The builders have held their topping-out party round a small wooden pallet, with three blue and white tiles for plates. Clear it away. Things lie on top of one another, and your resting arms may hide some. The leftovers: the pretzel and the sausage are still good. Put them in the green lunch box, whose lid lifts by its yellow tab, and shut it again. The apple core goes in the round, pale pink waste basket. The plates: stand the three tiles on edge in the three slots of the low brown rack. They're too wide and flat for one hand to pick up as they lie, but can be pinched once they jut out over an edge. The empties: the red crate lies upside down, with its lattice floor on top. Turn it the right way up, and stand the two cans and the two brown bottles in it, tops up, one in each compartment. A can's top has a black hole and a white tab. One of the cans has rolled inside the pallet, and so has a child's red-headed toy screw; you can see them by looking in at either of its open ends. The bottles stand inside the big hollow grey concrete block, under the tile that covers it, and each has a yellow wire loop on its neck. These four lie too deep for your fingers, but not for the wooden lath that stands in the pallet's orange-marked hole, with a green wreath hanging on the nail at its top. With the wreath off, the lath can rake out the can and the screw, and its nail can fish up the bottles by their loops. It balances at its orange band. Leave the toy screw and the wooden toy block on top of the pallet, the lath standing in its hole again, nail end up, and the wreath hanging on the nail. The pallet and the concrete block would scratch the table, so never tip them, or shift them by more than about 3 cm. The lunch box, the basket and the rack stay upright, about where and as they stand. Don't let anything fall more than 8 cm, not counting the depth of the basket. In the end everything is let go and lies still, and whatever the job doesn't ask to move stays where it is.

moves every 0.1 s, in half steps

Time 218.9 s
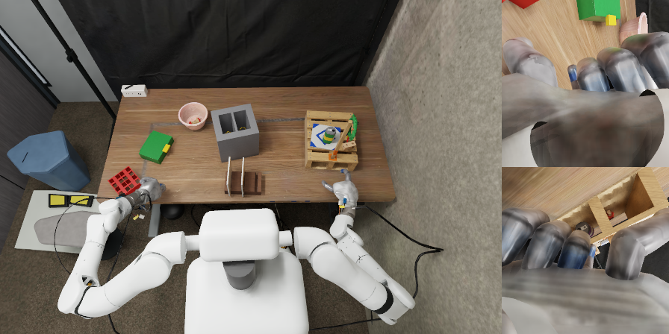C563 R588818397452553570414488450095e600748263 L376821386458566563582498557060e370742262

L440518488501488503505
L428522485499486502500
L452516491500490500500
L459512494501492503506
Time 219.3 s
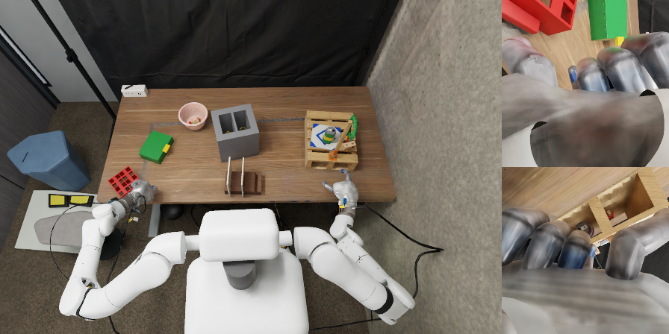C563 R588818397452553570414488450095e600748263 L366824384453565560578499562065e371743261

L463510495501494503506
L466512494500494500500
L472510495500494500500
L476508495
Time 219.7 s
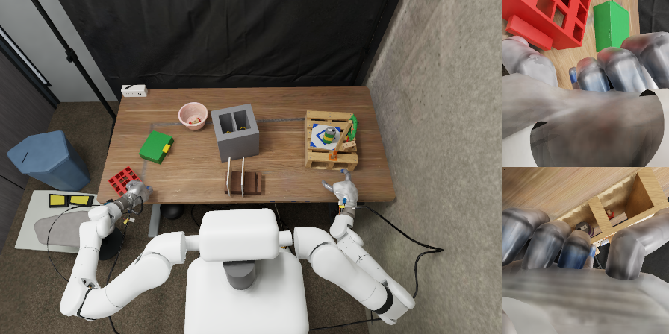C563 R588818397452553570414488450095e600748263 L360825384451565558576499565068e371744261

L482508497500496500500
L482506497
L484506498502496501500
L484506496
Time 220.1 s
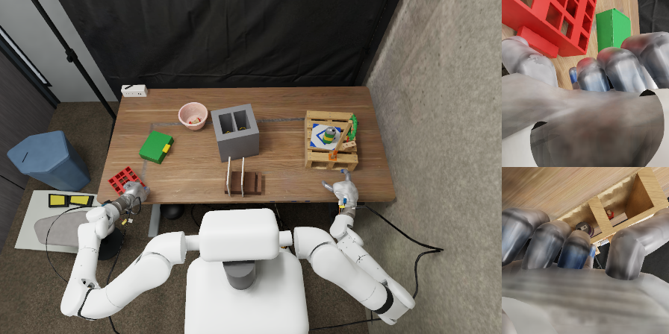C563 R588818397452553570414488450095e600748263 L357826383449564558574499567069e371744261

L484508496500496500500
L490506498
L496504498
hold
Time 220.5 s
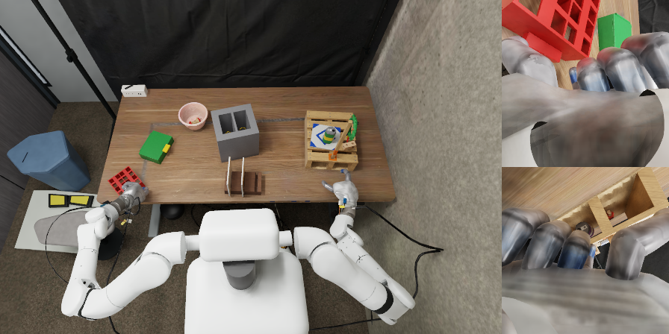C563 R588818397452553570414488450095e600748263 L355826383448564557574499568069e372744261

L499504497
L499504497
L501504498
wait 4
L492514508
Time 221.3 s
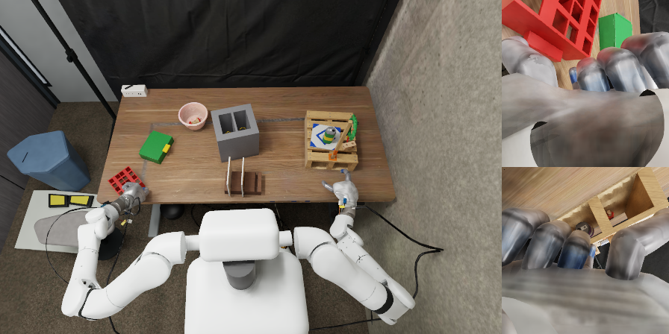C563 R588818397452553570414488450095e600748263 L355827383448564557573499568069e372745261

L485526515
L480532522
L481530525
L489516517500500500460
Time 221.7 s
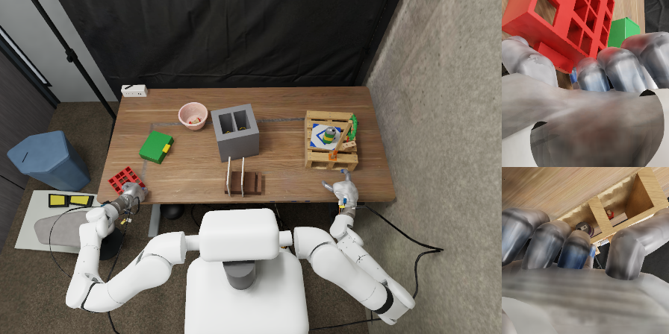C563 R588818397452553570414488450095e600748263 L352834386448564556573499568061e371748266

L498502510500500500460
L500496506502500501460
L500498504502500501460
L501496503500500500460
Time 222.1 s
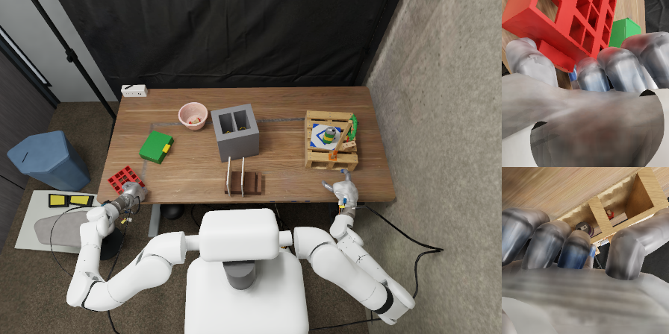C563 R588818397452553570414488450095e600748263 L352834386448564556573499568053e371748267

L499496502
hold
L499478502
L499458502
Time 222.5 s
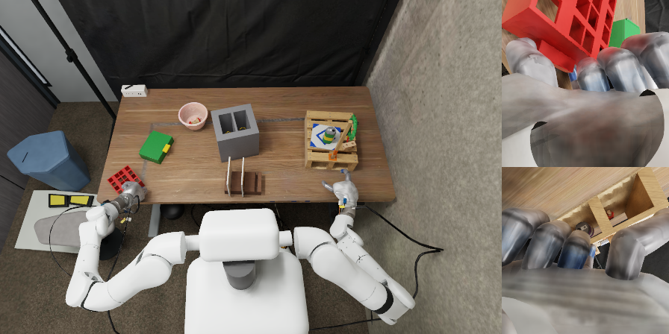C563 R588818397452553570414488450095e600748263 L352832387448565556573499568053e371747267

L499446502
L498446499
L499468497
L500488500
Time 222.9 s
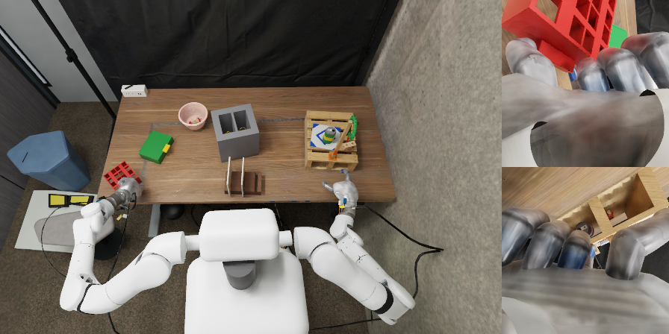C563 R588818397452553570414488450095e600748263 L351823387448564556573499568053e370744265

hold
hold
hold
L519486501500496485490
L533470505498492469490
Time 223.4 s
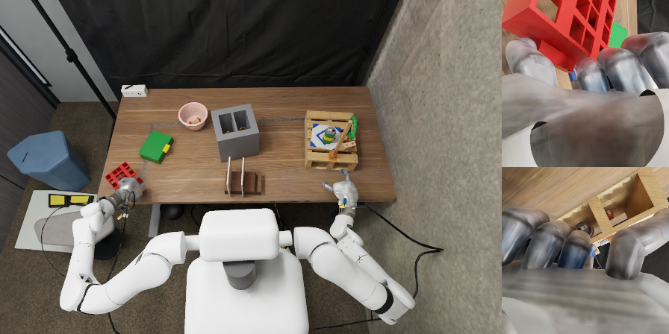C563 R588818397452553570414488450095e600748263 L354822387452569554571494570053e370744265

L536458508497490464490
L531454513499488465490
L530458510499488465490
L532458511499488465490
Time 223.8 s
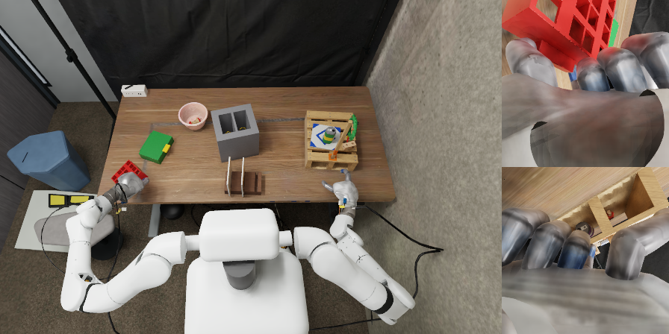C563 R588818397452553570414488450095e600748263 L362814388468581550562478575053e370745266

L530460510497488464490
L530460510497488464490
L528460510499488465490
L531460509499488465490
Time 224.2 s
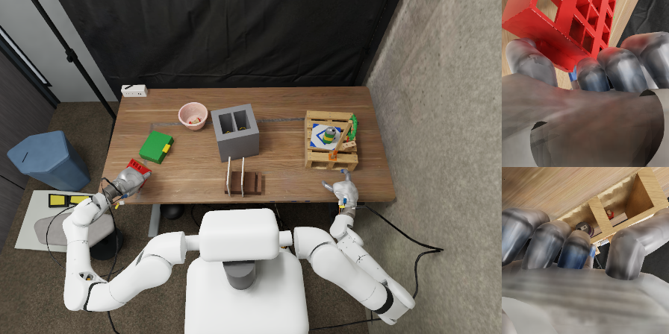C563 R588818397452553570414488450095e600748263 L370806390487588546548465580053e371747267

L531464509497488464490
L531466509497488464490
L531470509498488462490
L534476507498488462490
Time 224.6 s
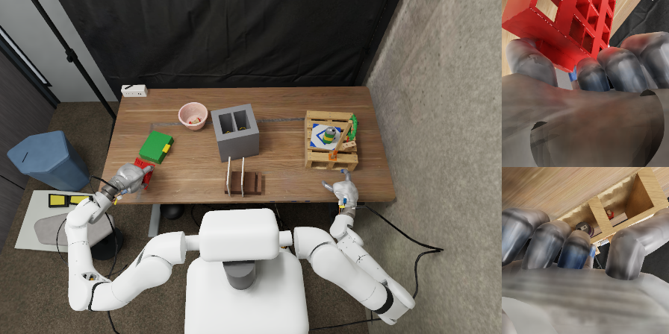C563 R588818397452553570414488450095e600748263 L377799391507589545530456584053e372750267

L534484506497488464490
L537486505496490464490
L537490505496490462490
L536492506498488462490
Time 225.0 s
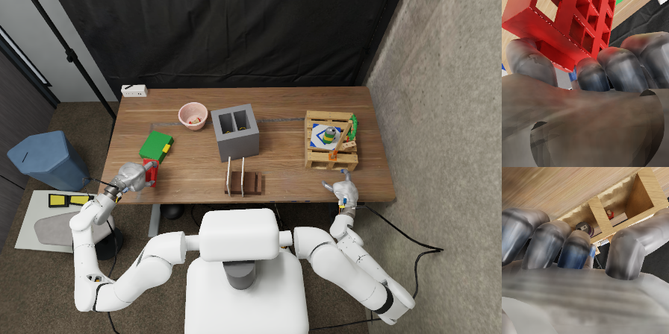C563 R588818397452553570414488450095e600748263 L384795393525586544514452587053e375753267

L538498507496488464490
L541498506496488464490
L543500505498490462490
L544504503498490462490
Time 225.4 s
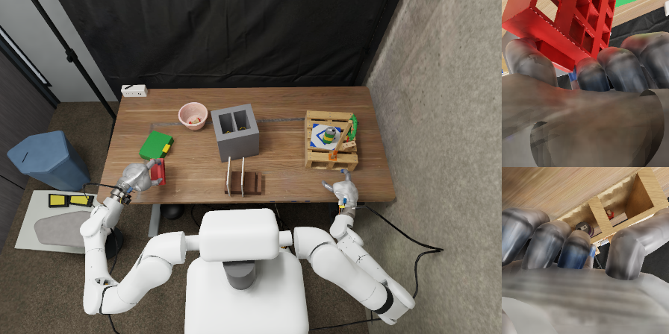C563 R588818397452553570414488450095e600748263 L391793394543578545494453588053e379758265

L543510505496490462490
L543510507496488462490
L544512508496488462490
L547514506497490460490
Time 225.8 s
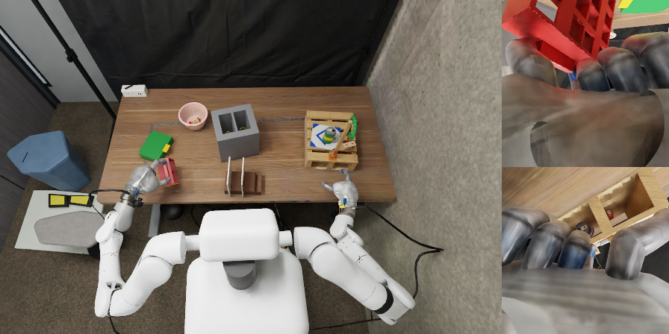C563 R588818397452553570414488450095e600748263 L398795395558566548475459588053e385763263

L547518506499490461490
L544520508496488462490
L543520507497488460490
L545518506499490461490
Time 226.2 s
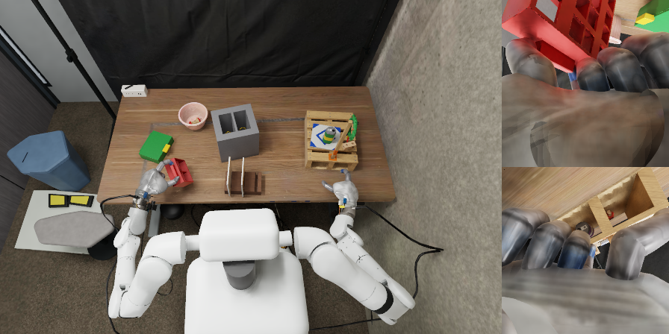C563 R588818397452553570414488450095e600748263 L406798397570550552458470586053e393769262

L544520508497490460490
L544520508496488462490
L544520508496488462490
L547520506497490460490
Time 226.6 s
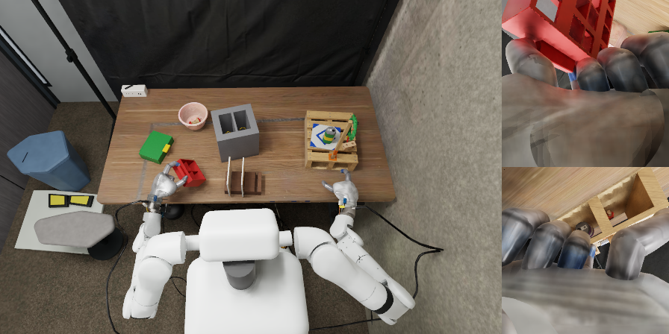C563 R588818397452553570414488450095e600748263 L415802398577529557444487582053e403775262

L543522507498490462490
L540524508499490467490
L528534505500494478490
L516546502501496487490
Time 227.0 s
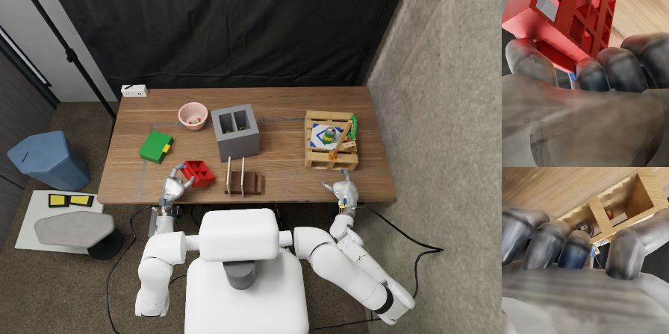C563 R588818397452553570414488450095e600748263 L421807399578515561439498579053e411779263

L498536499495498502490
L490520492489500511490
L483518484487500516490
L478522480486500518490
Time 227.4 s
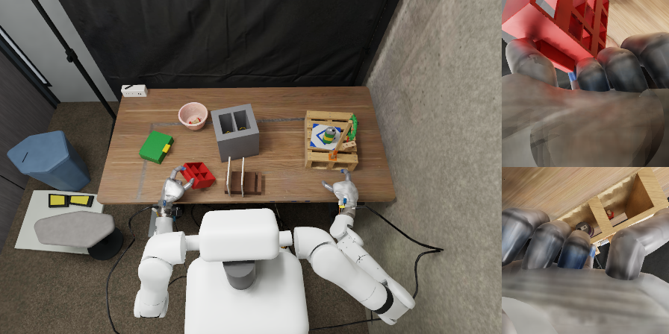C563 R588818397452553570414488450095e600748263 L419812398576523561438499579053e410777261

L476526479483500521490
L475530477480500522490
L476534475479500524490
L478538476477500525490
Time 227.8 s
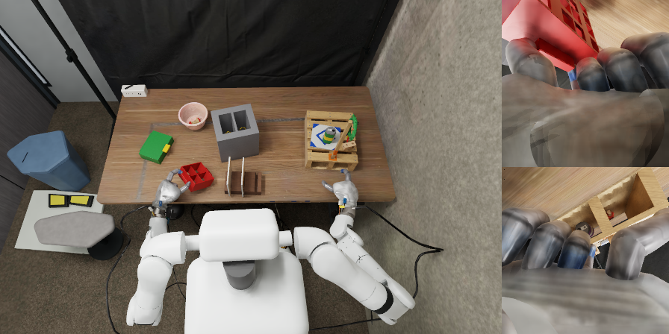C563 R588818397452553570414488450095e600748263 L415815395571541557438498578053e406773256

L478540474476500527490
L480540475476500527490
L482540475476500527490
L483538478479500526490
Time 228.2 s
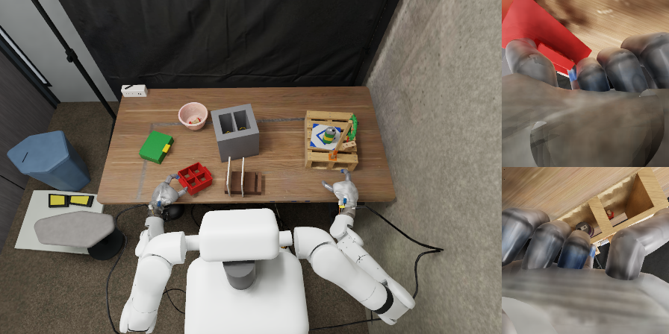C563 R588818397452553570414488450095e600748263 L410822391561562550438499578053e404770251

L486536481479502524490
L487536484479502524490
L491534485479500524490
L493534486480500522490
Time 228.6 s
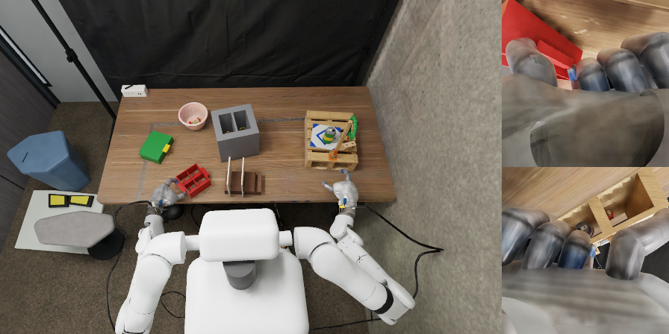C563 R588818397452553570414488450095e600748263 L407829389549578540438499578053e402768250

L499520491488500512490
L502510494
L502510494497500501519
L502510494498500499519
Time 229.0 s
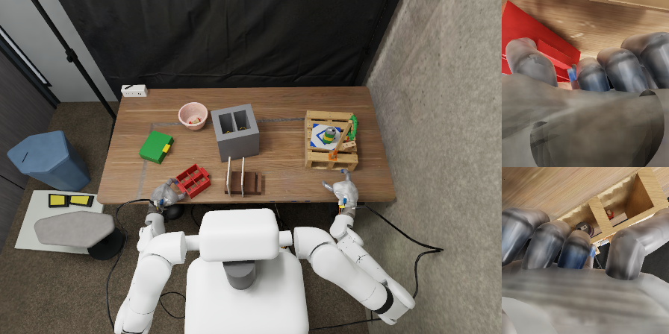C563 R588818397452553570414488450095e600748263 L407830389546580538438499578059e401767250

L502510494498500499516
L502506496
L503502499
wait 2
L489494491
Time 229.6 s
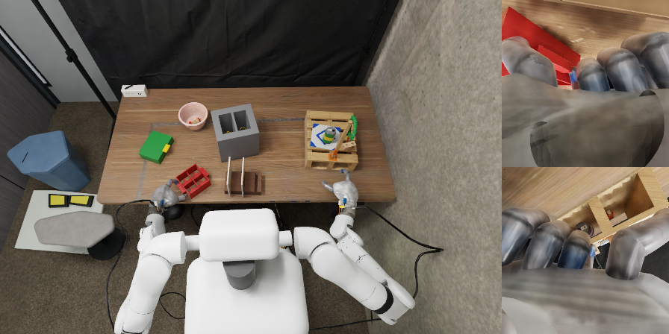C563 R588818397452553570414488450095e600748263 L407831388546581537438500579067e401767249

L481488483
L475484483
L482488491
L486490492
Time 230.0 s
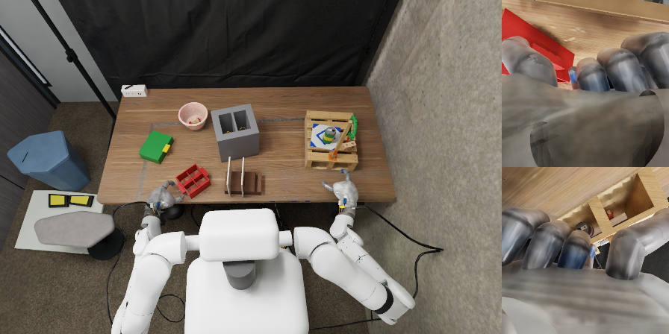C563 R588818397452553570414488450095e600748263 L404829385546581537438500578067e401765247

L488490493
L486488492
L486488492
L486490492
